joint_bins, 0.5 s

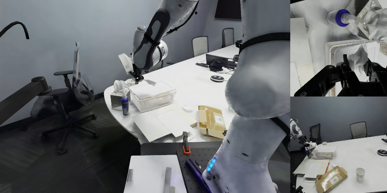R joints 22 25 3 -124 -24 170 115, 581 310 277, 35 15 -92, 86 35 38, 30. Camera -267 304 670, 86 -5 -51, -6 -100 0

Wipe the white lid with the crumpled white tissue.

103 147 142 158 137 118 99 0
